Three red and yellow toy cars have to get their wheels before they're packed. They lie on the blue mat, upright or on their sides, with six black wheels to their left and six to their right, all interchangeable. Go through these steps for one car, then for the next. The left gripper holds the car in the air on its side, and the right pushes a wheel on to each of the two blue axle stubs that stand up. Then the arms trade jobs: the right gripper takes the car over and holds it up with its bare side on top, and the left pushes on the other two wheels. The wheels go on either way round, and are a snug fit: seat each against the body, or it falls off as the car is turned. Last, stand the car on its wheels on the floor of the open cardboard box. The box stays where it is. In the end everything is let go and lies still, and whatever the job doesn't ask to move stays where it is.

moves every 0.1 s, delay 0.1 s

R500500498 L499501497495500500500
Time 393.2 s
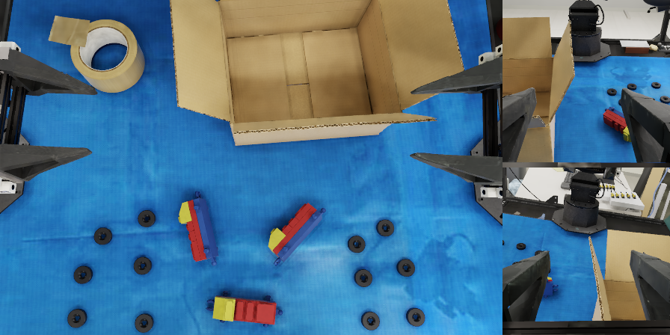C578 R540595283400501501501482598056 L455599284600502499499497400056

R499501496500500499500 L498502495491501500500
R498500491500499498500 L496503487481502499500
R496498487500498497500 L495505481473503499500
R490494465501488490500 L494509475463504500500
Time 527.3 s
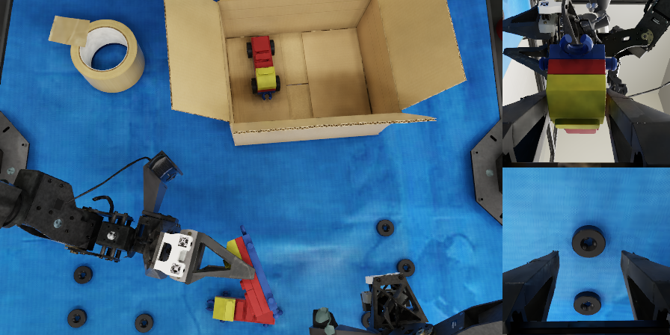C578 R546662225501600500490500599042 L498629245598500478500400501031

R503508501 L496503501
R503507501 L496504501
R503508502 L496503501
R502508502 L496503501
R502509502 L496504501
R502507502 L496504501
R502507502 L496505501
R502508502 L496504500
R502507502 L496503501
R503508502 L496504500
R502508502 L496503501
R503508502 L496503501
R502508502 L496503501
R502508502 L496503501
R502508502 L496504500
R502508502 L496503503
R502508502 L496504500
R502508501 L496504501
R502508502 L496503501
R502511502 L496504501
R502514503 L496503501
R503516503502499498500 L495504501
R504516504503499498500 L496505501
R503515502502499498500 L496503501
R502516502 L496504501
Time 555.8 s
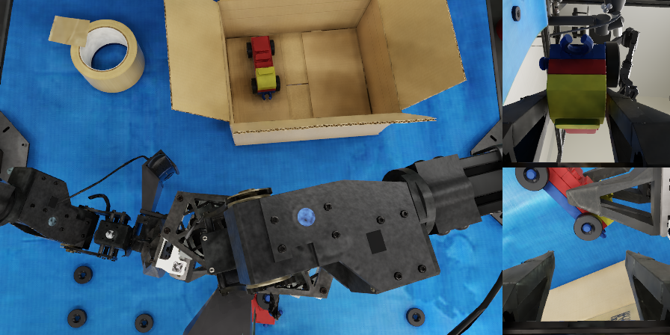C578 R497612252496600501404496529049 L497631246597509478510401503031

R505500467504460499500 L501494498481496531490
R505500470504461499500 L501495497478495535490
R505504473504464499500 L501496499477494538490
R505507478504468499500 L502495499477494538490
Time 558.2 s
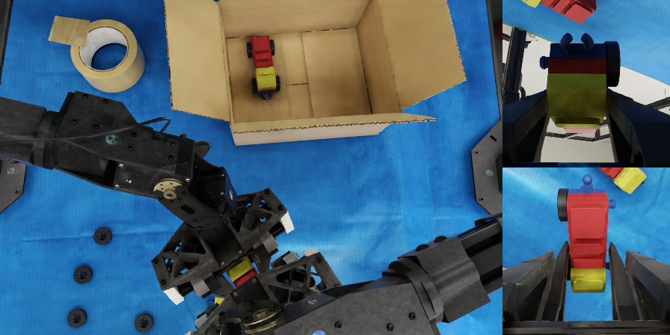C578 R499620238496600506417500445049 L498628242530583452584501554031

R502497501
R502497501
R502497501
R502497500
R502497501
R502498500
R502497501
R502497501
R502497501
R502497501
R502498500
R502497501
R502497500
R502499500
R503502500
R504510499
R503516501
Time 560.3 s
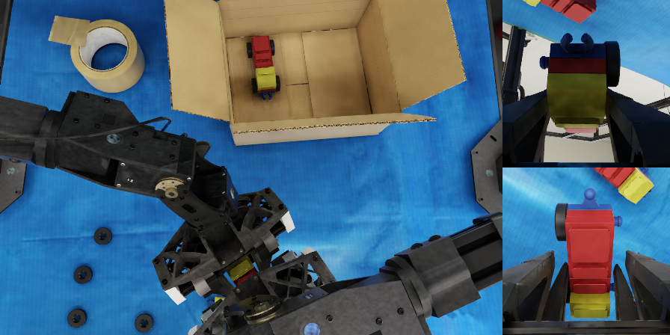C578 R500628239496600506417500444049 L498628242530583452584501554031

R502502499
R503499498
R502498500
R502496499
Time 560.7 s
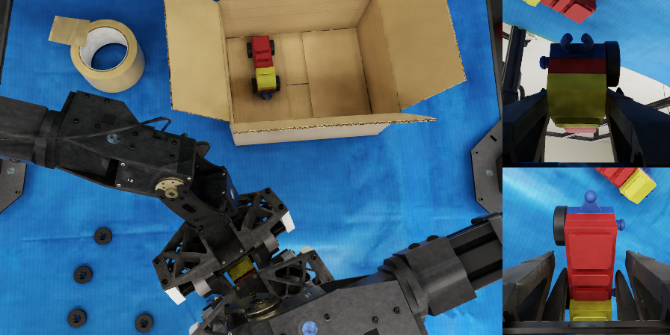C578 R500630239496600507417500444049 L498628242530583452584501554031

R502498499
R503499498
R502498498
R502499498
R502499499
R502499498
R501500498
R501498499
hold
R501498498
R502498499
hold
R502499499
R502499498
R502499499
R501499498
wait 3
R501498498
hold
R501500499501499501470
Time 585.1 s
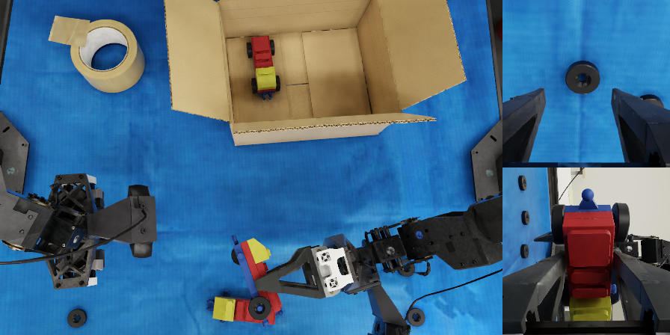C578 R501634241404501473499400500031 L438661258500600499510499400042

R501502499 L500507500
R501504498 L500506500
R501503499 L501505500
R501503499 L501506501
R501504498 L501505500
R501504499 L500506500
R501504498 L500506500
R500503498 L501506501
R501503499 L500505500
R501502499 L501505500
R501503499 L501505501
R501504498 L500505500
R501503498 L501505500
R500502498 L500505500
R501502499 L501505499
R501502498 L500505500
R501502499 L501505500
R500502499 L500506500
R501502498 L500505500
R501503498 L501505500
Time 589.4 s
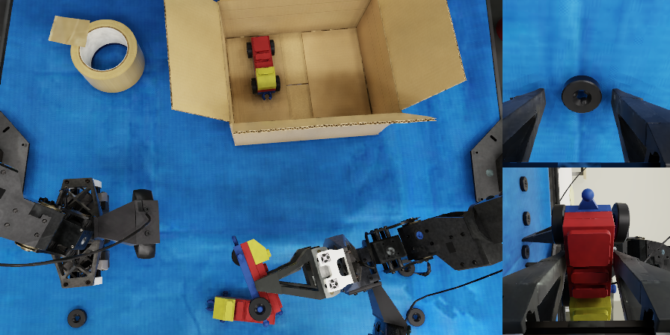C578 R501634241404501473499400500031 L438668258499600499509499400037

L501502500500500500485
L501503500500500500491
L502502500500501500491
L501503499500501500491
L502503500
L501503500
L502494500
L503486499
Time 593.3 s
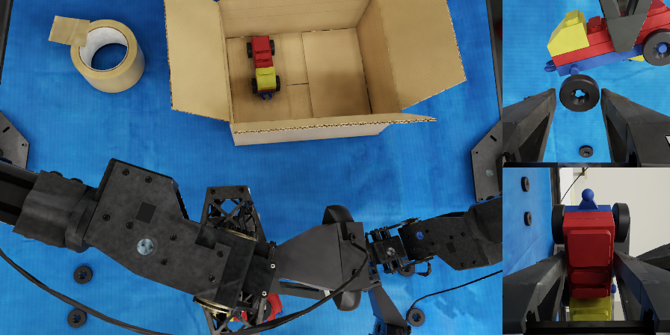C578 R501635241404502472498400500031 L493624248502600500508500400026

L506499502
L505499501
L506499501
L505499502
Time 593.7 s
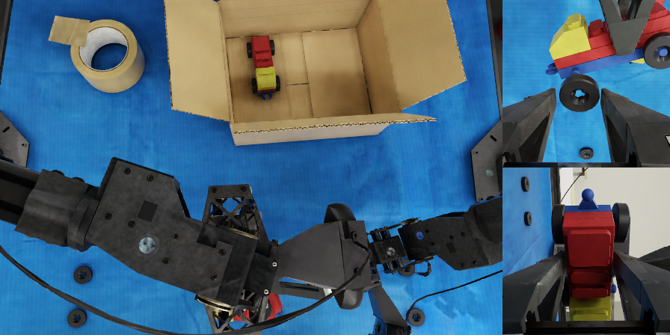C578 R501635241404502472498400500031 L494623248503600500508500400026

L503499501
L503499500
L503500501
L503500500
L502503503
L502504505
L501505506
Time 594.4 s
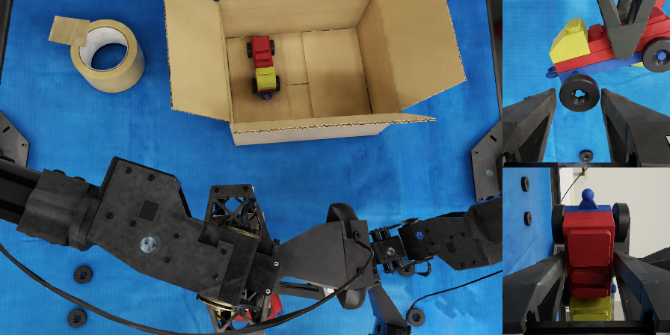C578 R501635241404502472498400500031 L494624249504600500508500400026

L500508506
L500508503
L500504502
L500505501
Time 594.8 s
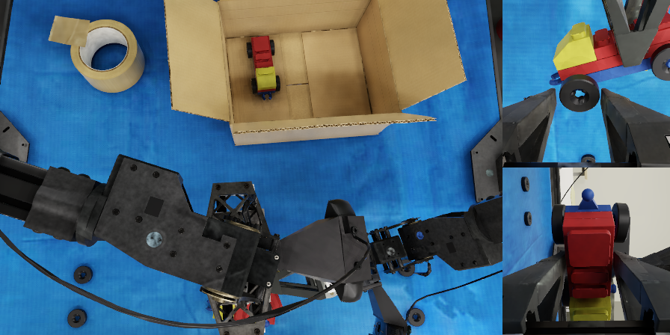C578 R501635241404502472498400500031 L495626249504600500508500400026

L500506502
L499505502
L500505501
L501506502500500500490
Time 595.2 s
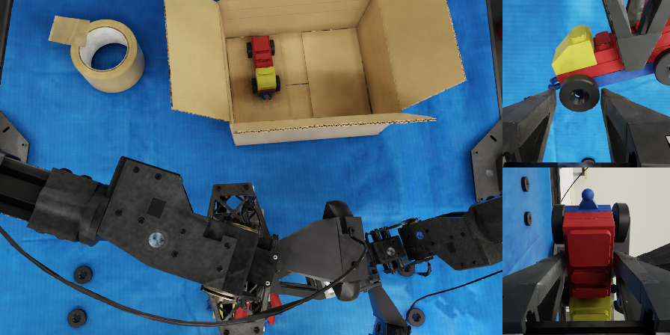C578 R501635241404502472498400500031 L495628250504600500508500400026

L499506501
L500500500
R499498501 L500500500
hold
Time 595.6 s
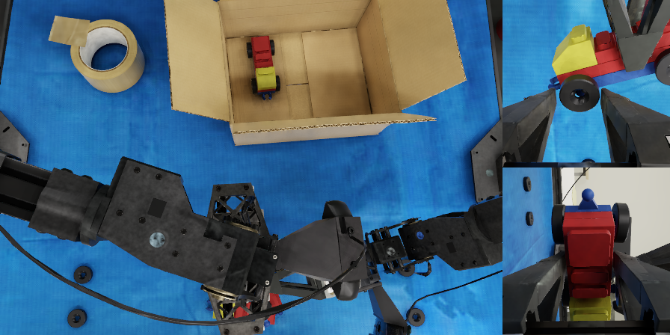C578 R501635240404502472498400500031 L494629250503600500508500400026

R499498500
hold
L501500498
L500503498499500499490
L500505497
R499498500 L499507498
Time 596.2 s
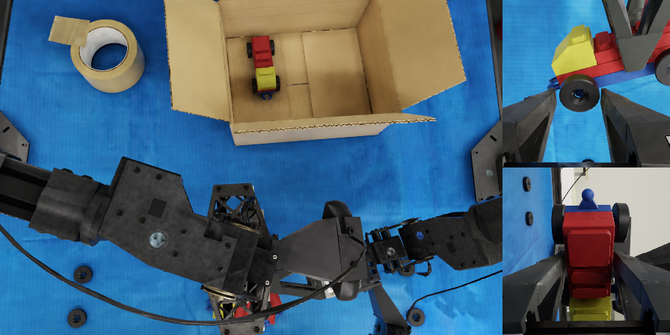C578 R501635240404502472498400500031 L495629249504600500508500400026

L499507499
R499497500 L500509500
R499497500 L499511501
R499497500 L499510500
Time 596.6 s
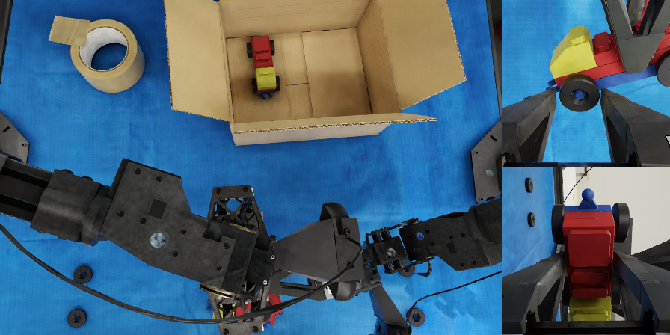C578 R501635240404503472497400499031 L495631249505600499508499400026

R499497500 L499511500
R499496500 L499512501
R499495500 L500500500
R498493501 L500500500500500500490
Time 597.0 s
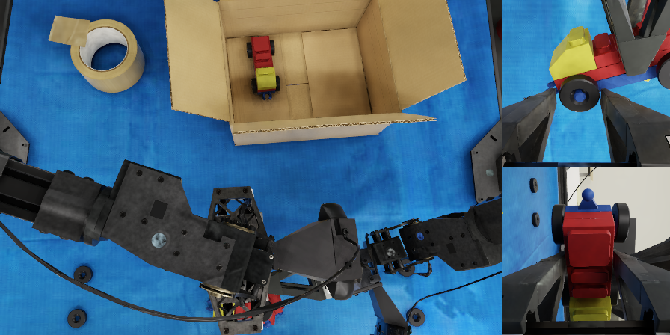C578 R502637240404504472496400500031 L495632249505600499508499400026

R498494500
R498495500
R498494501
R498494500 L501500500500500499517
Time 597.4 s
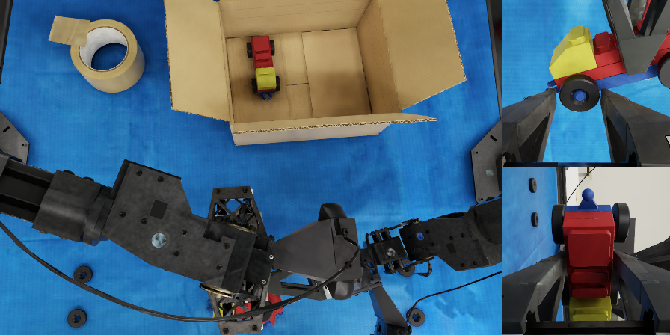C578 R502636240404504472496400500031 L495632249505600499508499400026

R498494501 L500502501500500500517
R498495501 L500501500500500500512
R499498501
R499497501 L499502500
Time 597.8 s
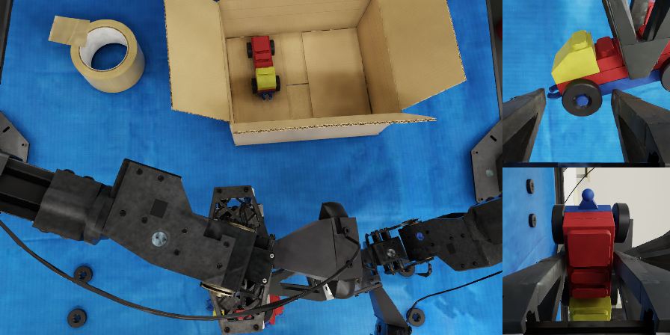C578 R501636240404503472497400499031 L495632249506600499508499400042

R499496501
R499496501
R499497502 L499493500
R498496501 L499483500
R499498501 L492464500
R499499502 L484450500500501499500
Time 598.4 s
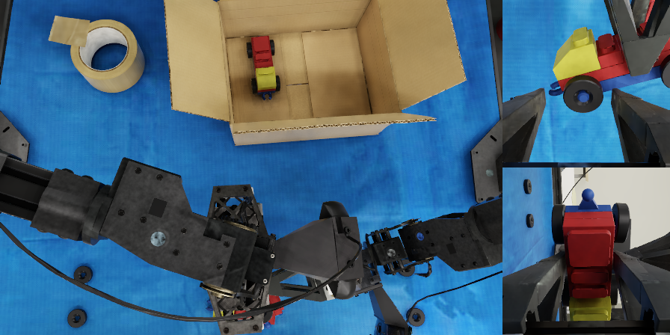C578 R501635240404502472498400499031 L494630249504600500508499400042

R503497502501500496490 L458456501499503499500
R506494504502499491490 L435469498499505499500
R517488506503498482490 L424487497500507501500
R525486510504498474490 L424496497500506502500
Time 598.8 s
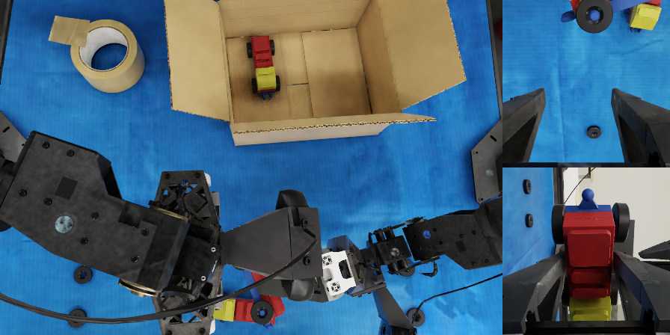C578 R502632240405507471493400498031 L479618251504600500505499400042

R532479512505498469490 L435500498500505502500
R535474513505498466490 L445502499500503503500
R535472516506499465490 L462503499500502502500
R523482513505501476490 L479502498
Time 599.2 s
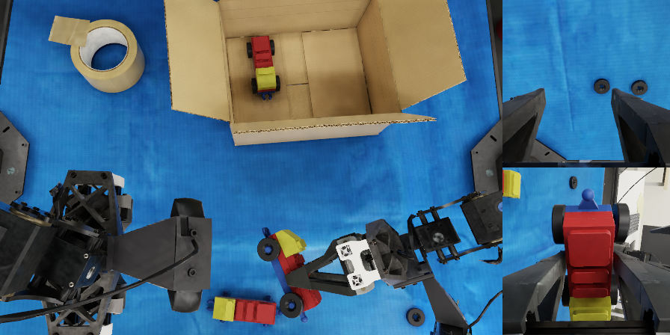C578 R512623244414541470459409492031 L458618250502600500499500400042

R523480514506501475490 L486503499
R525476522509503469490 L491502499
R530471530511506461490 L493502498
R527474536511510458490 L497501498
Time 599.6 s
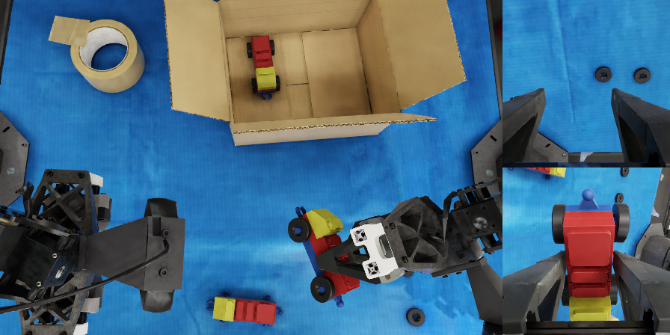C578 R521614250432569476432428485030 L454618251502600500498500400042

R525480539512512457490 L497501498
R520488540513511455490 L497502499
R517490541512510455490 L497501498
R514495555509507465490 L497501498
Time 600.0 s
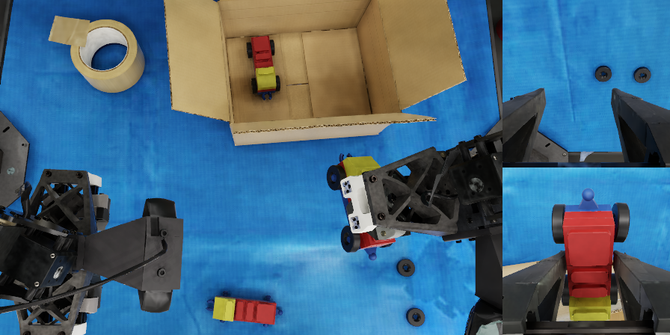C578 R529605263472596494405472488030 L454618251502600499498500400042

R511498568506504475490 L497502499
R508500577502502486490 L498501499
R506502579500502492490 L497501498
R506503578499501496490 L497501498
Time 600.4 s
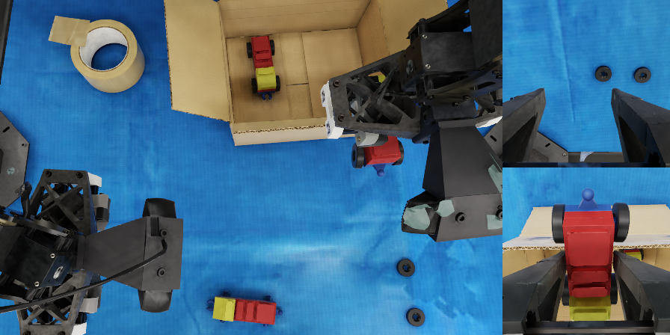C578 R532603287496600502400497491030 L453618251502600500498500400042

R505504577499501497490 L498501498
R503511575499501497490 L498501498
R501519573499501497490 L497501498
R493540557 L498501498
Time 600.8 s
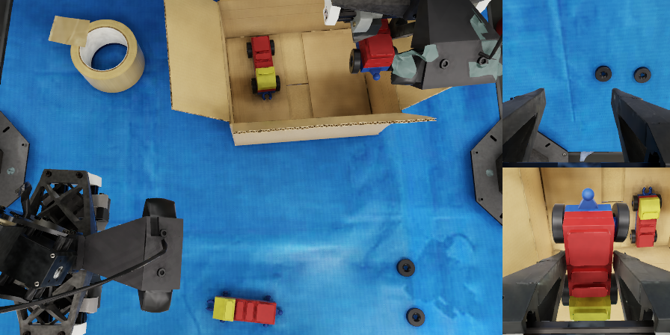C578 R532605315497600502400498492030 L453618251502600500498500400042

R487556542 L498501498
R483572520498499497490 L498501498
R482579506497499497490 L498501498
R483578499497499497490 L498502498
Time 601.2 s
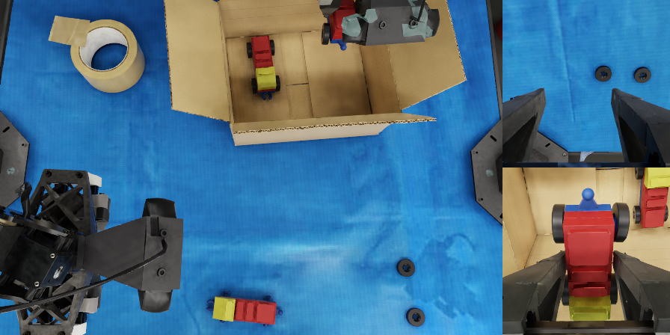C578 R527623330497600503400497493030 L453618251502600500498500400042

R484573496498499497490 L498501498
R487563493498499497490 L497502498
R491553494498499497490 L497502499
R495539495498499497490 L497501498
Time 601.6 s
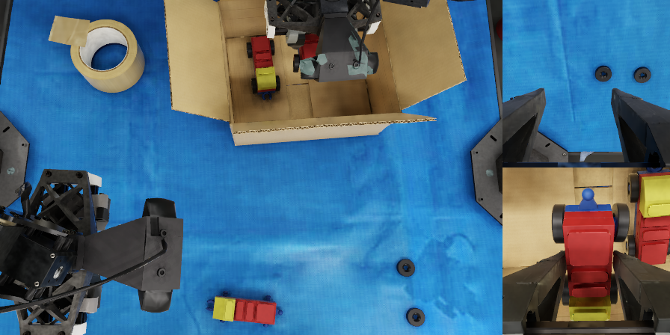C578 R521645330496600502400497492030 L453618251502600500498500400042

R497528494498499497490 L498502498
R501518494498500497490 L498501498
R503511493498500497490 L498501498
R504508493498500497490 L498502498
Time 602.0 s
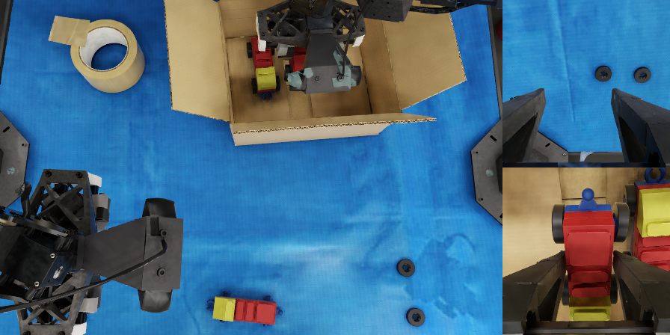C578 R518652330496600502400496492030 L453618251502600500498500400042

R504507494498500496490 L497501498
R504507493498500496490 L498501498
R504506494498499497490 L498502498
R503505494498499497490 L498501498
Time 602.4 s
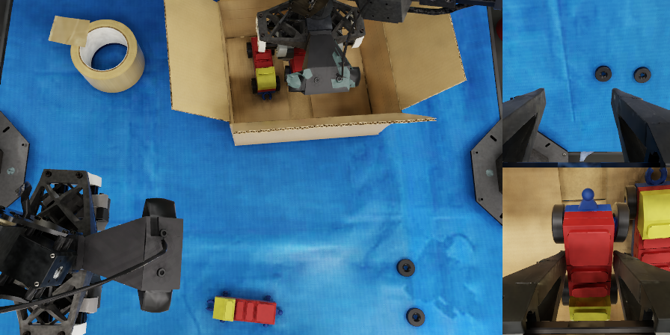C578 R518653330497600502400497492030 L453618251502600499498500400042

R504505494499499497490 L498502498
R504506494498500497490 L498501498
R503504494499499497490 L498501499
R504506493498499497490 L498501499
R504506494498499497490 L499502499
R504505494498500497490 L498502500
R505506494498500497490 L498501500
R504505494498500497490
R504506495498500497490
R505506495498499497490
R504505494498500497490
R505505495498500497490
R505506495498500497490
R504505494499499497490
R506506494498500496490
R505506494498500497490
R505506494498500497490
R505505495498500497490
R505505495498500497490 L501499500500500500468
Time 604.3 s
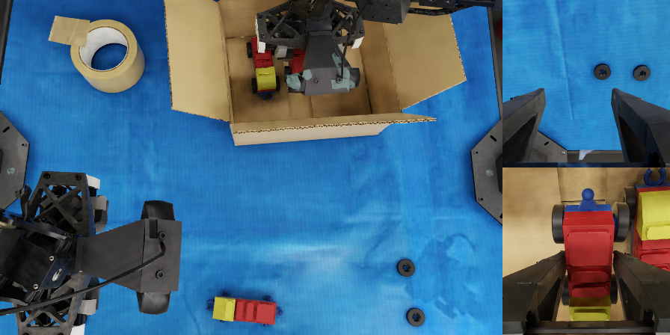C578 R518653330496600502400497492030 L453618250501600499498499400042

R505505494498499497490 L501499500500500500468
R505505495498500497490 L500500500500500501480
R505505495498500497490
R505505495498500497490
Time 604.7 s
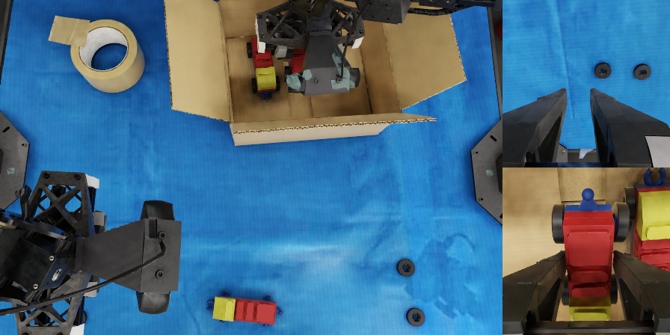C578 R518653330496600502400497492030 L452618250500600500498500400011

R505506494498500497490 L502500499
R505506494498500497490 L502500500
R505497494498500496490 L502499499
R505489494498500496490 L502499500
R505469494498499497490 L502500500
R502449496
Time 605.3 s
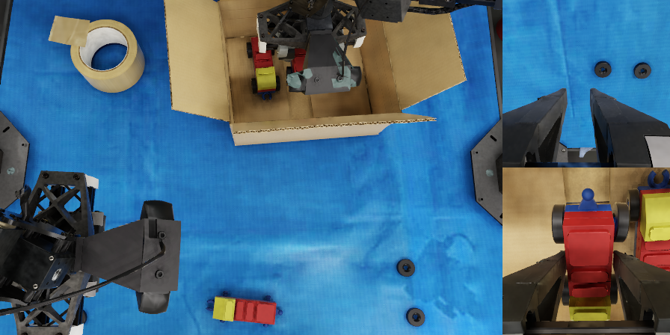C578 R519651330499600501400499492030 L452618250500600500498500400011

R502430496 L502499499
R502422496499500498490 L502500499
R502420493 L502499500
R502419490 L502499499
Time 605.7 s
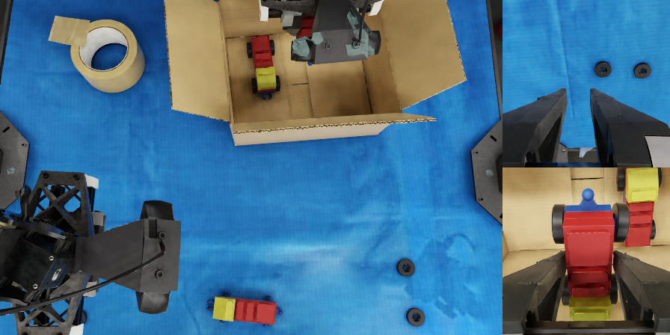C578 R519629330499600501400499493030 L452618250500600500498500400011

R501428472 L503499498
R500436454 L502500499
R497457434500499505490
R496473423501499509490 L502500500
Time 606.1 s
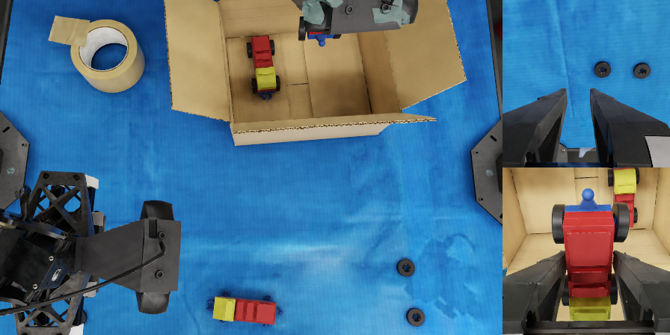C578 R518605321499600501400499494030 L452618250500600500498500400011

R495488422501494522490
R495496424501489532490 L502500500
R494500427499487539490 L502500500
R495503427496487540490 L502499500
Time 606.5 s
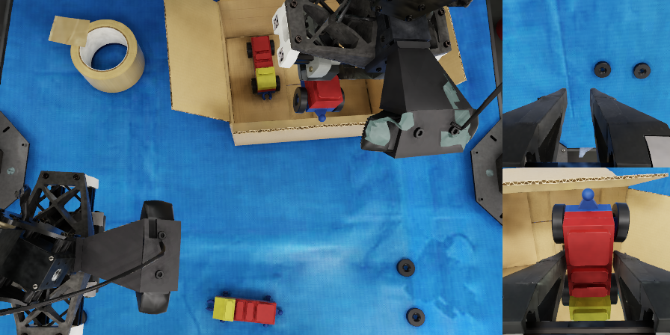C578 R515599294468595502406468486030 L452618250500600500498500400011

R495506425493487539490
R495508422491486539490 L502501500
R496512419488486536490 L502493500
R497515418485487533490 L503485499
